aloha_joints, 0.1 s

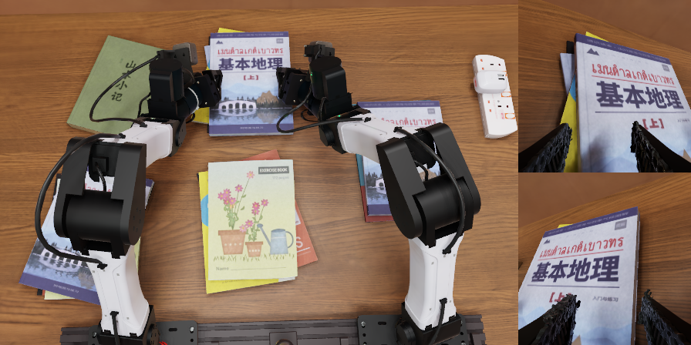R joints 19 127 72 21 -6 27, 540 -47 65, 78 38 -51, 15 -89 -43, 44. L joints -9 122 66 23 15 -21, 538 129 66, 77 -37 -52, -14 -89 44, 44. Camera 32 35 897, 32 -1 -95, -3 -100 0
[-0.157, 2.130, 1.158, 0.408, 0.260, -0.371, 0.49, 0.332, 2.209, 1.256, 0.373, -0.104, 0.475, 0.49]

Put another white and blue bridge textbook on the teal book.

[-0.155, 2.169, 1.131, 0.465, 0.264, -0.367, 0.49, 0.333, 2.241, 1.238, 0.416, -0.102, 0.474, 0.48]
